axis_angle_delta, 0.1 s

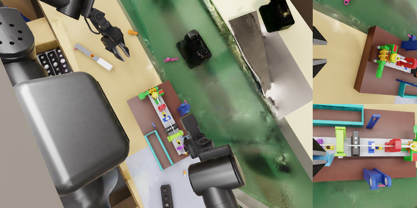R 306 -137 202, 1 25 -97, 100 -3 0, 8. L 239 334 152, 16 -59 -79, -97 -26 0, 23. Camera 192 -67 973, 8 16 -98, 88 -48 0

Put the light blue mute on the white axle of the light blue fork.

right position: 0.0 0.0 -0.4; rotation: 0.54 -0.15 -0.83 0.2; gripper: 0.0
left position: 0.0 0.0 0.0
